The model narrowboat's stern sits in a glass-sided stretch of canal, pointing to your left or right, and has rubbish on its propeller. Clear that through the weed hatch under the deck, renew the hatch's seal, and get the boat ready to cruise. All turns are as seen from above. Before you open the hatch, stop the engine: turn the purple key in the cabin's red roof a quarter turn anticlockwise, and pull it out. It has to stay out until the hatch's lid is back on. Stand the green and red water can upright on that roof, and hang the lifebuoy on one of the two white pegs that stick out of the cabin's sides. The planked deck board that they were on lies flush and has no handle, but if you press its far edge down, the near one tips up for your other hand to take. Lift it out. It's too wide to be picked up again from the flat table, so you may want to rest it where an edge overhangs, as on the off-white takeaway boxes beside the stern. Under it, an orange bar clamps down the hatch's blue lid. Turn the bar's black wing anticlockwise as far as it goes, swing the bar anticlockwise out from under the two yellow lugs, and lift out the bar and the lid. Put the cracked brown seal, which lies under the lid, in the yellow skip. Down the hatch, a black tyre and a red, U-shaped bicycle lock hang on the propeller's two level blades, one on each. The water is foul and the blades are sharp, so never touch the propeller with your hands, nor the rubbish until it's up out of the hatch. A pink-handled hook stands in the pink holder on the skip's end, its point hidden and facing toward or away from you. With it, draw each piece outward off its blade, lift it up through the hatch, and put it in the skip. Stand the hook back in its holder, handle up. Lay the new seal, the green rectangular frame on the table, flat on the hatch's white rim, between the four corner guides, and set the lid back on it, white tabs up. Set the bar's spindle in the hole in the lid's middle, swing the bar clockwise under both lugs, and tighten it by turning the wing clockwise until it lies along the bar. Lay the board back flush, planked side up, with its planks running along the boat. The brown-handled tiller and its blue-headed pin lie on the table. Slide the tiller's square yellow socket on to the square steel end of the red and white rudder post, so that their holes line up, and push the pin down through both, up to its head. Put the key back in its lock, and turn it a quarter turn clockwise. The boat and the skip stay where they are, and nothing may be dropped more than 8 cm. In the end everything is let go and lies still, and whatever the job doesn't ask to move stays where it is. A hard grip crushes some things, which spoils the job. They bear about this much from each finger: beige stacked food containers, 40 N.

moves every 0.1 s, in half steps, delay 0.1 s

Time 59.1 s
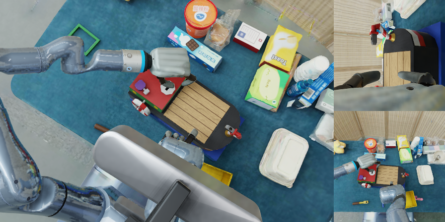C580 R515718270577542548473590465032e492611214 L509710304516586451599485506020e405637296

R463504508 L540524492521518504500
R488504500 L547530493526522505500
L549532489526524505492
Re512496504 L548532490526526505492
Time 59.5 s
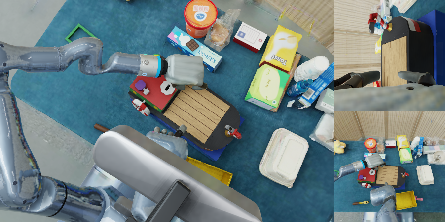C580 R510719271577542548473590464032e489613214 L518716303507594466599489489014e415640299

Re512496504 L549532489528526504500
L551530488529526506500
L547534488525522506492
L540534490521518504492
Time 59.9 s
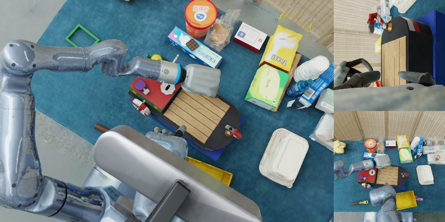C580 R510719271577542548473589464032e490613214 L528722302499599485596497471000e427643300

L532530490515514502500
L516528495508508502500
L505526497
L501524497
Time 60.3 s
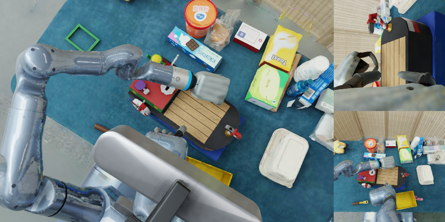C580 R510719271577542548473589464032e490613214 L532728301497600492593500464000e433646299

L499518498
L499510498
Re512496504 L502510499
Re512496504 L503512501
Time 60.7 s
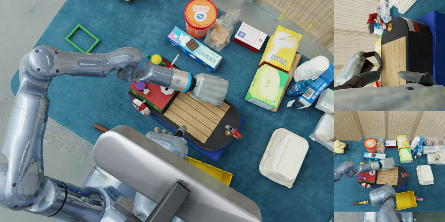C580 R510719271577542548473589464032e491613214 L532731301496600492593501464000e434649299

L500514500
L499514498
L499510498
L499504498
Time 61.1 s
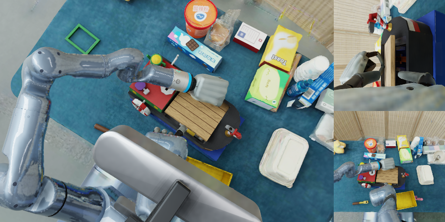C580 R510719271577542548473589464032e492612215 L532733301497600492593500464000e434651299

hold
hold
L499502498
L499502498
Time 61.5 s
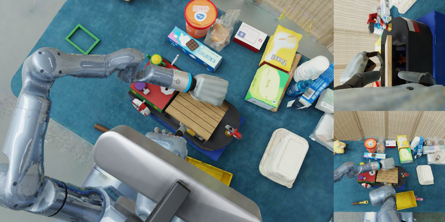C580 R510719271577542548473589464032e492613215 L532733301497600492593500464000e434651299

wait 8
R509506511497502499493
R516512518499502498493
R519514516
R514512512
R513508513
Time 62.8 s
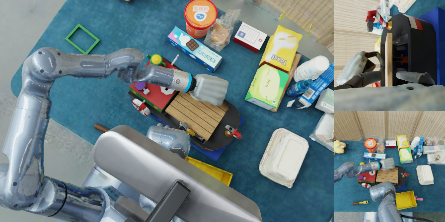C580 R512721275577542547473589464025e494615218 L532733301497600492593500464000e434651299

R512508509
R511508507
R509506507
R509506507
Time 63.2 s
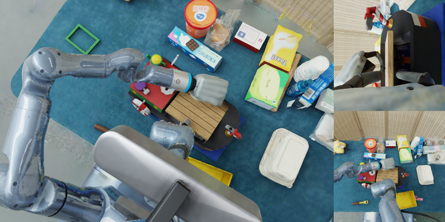C580 R514722277577542547473589464025e495617220 L532733301497600492593500464000e434651299

R507506503500500500489
R507504500498500501489
R504502500498500501484
R503502501500498500488
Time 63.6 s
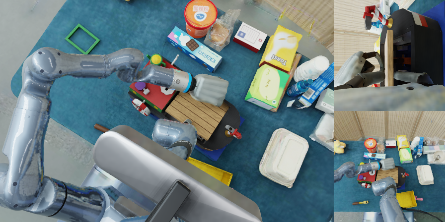C580 R515723278577543547473589464010e496618220 L532733301497600492593500464000e434651299

R500500500499498498494
R500500500499500498495
R500500500500500500495
hold
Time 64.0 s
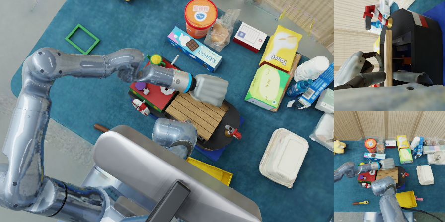C580 R515723277577543547473589463010e496618221 L532733301497600492593500464000e434651299

hold
hold
hold
L491474505
L485446509
